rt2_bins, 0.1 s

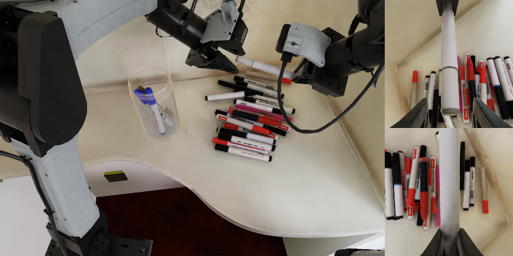R 344 -133 206, 39 42 -82, 92 -20 34, 13. L 371 -8 213, 3 -78 -62, -92 22 -33, 39. Camera -57 -6 600, 54 13 -83, 15 -99 -6

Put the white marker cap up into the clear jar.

0 128 128 128 128 128 128 255 128 128 128 128 128 128 150
